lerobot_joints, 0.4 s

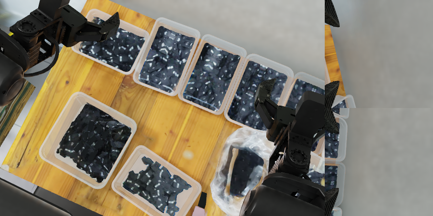R joints 9 -11 3 -100 -7 29 3, 501 -240 129, 83 10 -55, 14 -99 3, 95. L joints 11 10 -3 -101 5 30 -4, 482 221 112, 81 -12 -58, -16 -99 -2, 95. Camera 178 -88 960, 17 9 -98, 47 -88 0
{"right_j1.pos": 8.7, "right_j2.pos": -10.7, "right_j3.pos": 3.4, "right_j4.pos": -99.9, "right_j5.pos": -7.0, "right_j6.pos": 29.0, "right_j7.pos": 2.8, "right_grip.pos": 100, "left_j1.pos": 10.8, "left_j2.pos": 10.1, "left_j3.pos": -3.2, "left_j4.pos": -101.1, "left_j5.pos": 4.9, "left_j6.pos": 29.6, "left_j7.pos": -4.3, "left_grip.pos": 100}

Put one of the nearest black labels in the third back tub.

{"right_j1.pos": 8.7, "right_j2.pos": -10.7, "right_j3.pos": 3.4, "right_j4.pos": -99.9, "right_j5.pos": -7.0, "right_j6.pos": 29.0, "right_j7.pos": 2.8, "right_grip.pos": 100, "left_j1.pos": 14.9, "left_j2.pos": 10.8, "left_j3.pos": -5.0, "left_j4.pos": -111.2, "left_j5.pos": 8.0, "left_j6.pos": 40.3, "left_j7.pos": 0.9, "left_grip.pos": 69}
